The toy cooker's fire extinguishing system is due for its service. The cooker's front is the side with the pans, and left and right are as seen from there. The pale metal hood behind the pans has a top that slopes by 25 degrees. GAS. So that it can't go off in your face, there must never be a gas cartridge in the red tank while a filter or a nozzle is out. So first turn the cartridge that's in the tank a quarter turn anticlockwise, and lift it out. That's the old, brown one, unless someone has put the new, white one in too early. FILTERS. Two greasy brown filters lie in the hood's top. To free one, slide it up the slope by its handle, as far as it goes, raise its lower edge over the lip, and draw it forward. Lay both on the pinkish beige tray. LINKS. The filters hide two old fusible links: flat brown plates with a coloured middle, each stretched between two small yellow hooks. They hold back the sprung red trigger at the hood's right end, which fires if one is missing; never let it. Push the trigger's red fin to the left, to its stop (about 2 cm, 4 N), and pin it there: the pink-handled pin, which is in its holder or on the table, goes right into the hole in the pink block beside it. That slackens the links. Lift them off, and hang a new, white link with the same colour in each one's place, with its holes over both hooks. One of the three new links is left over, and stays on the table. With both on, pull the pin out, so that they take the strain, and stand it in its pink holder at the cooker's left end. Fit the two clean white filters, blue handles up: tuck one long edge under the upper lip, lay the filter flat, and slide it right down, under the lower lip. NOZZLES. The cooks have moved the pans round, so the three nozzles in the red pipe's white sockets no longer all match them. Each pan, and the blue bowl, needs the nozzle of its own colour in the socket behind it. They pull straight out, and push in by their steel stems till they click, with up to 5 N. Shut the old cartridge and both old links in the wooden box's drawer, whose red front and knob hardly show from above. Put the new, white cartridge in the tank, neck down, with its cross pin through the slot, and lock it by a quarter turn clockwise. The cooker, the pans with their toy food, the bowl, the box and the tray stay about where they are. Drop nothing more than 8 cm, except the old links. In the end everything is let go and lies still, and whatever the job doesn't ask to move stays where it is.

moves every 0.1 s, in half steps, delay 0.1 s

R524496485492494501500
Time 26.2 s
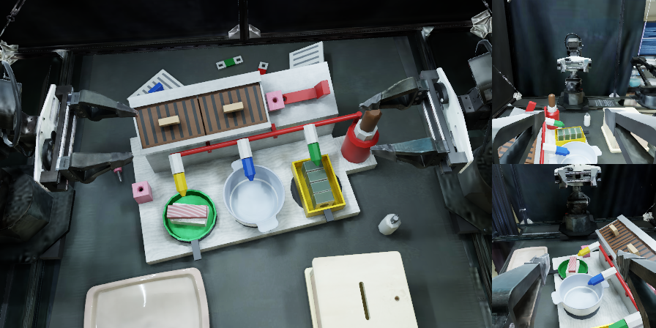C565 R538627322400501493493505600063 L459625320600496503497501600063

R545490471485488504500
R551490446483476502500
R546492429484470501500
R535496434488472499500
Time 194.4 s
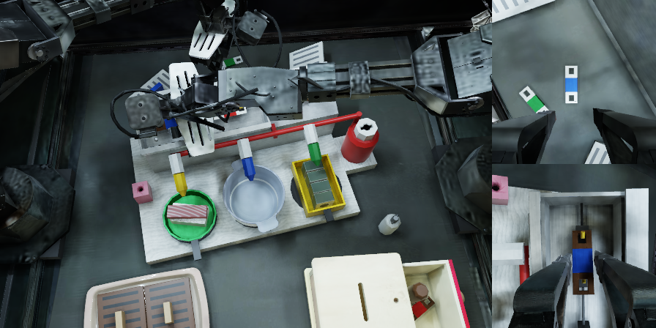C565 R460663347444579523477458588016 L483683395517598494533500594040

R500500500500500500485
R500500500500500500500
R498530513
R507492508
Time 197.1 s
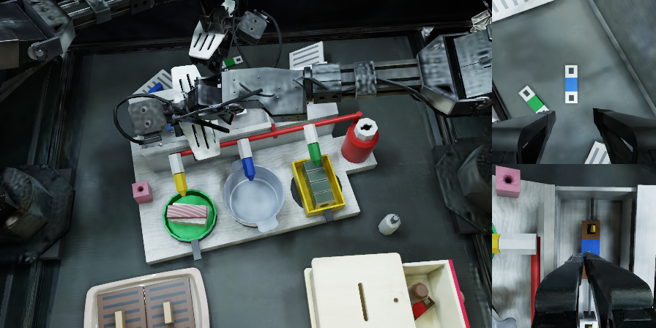C565 R462663345446581522475459588000 L483683395517598493533501594040

R499490502
R499494502
R500494500
R500494500
R500492500
R500494500
R500494500
R500496500
R499494502
hold
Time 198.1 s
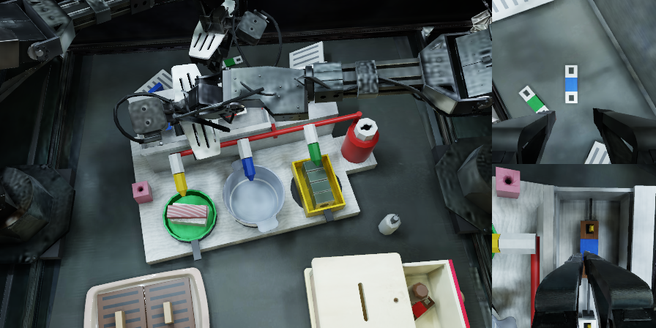C565 R462663345445581522475459588000 L483683395517598493533501594040

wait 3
R496498502500502503534
R492496504500502503534
R491496506499504504525
R490498507499504504506
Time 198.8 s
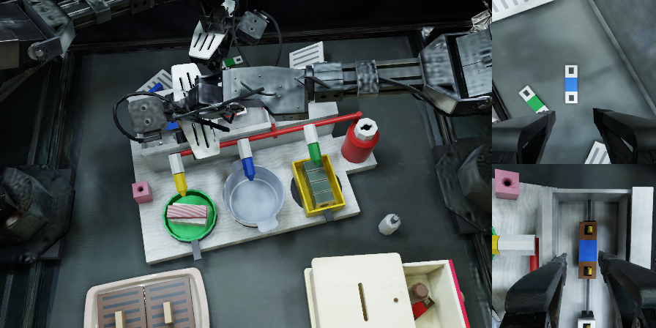C565 R462662345445580522476459588033 L483683395517598493533501594040

R487498508501506506500
R485498506501506506500
R486510509
R487522510
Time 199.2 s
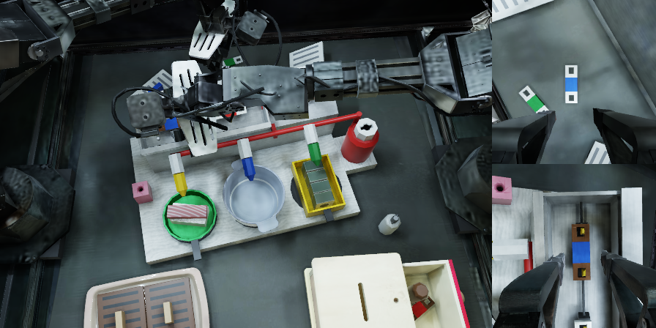C565 R460661347442578524480458589034 L483683395517598493533501594040

R490528507
R494534511
R496536509
R498540509
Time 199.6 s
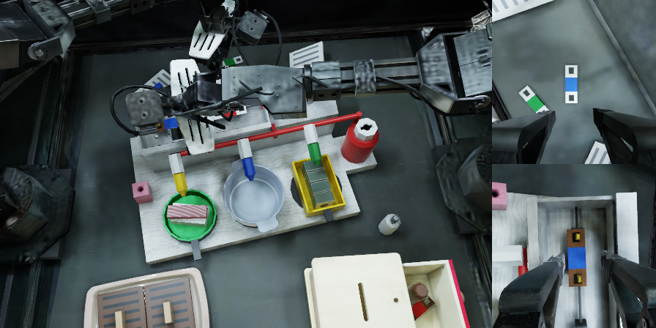C565 R459662348441577524481458588034 L483683395517598493533501594040

R498538506
R498540509
R500542507
R501542508
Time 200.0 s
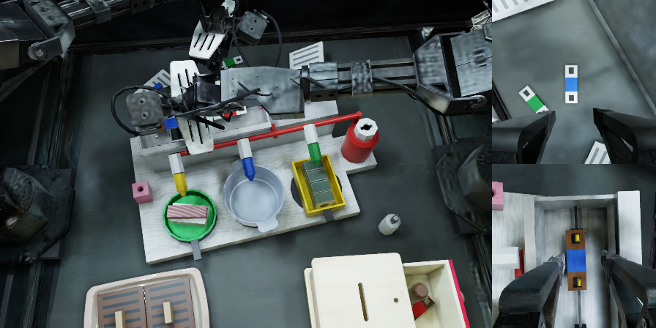C565 R459664349441577524481458588034 L483683395517598493533501594040

R501536506
R502532504
R500528503499500494467
R500530503499500494467
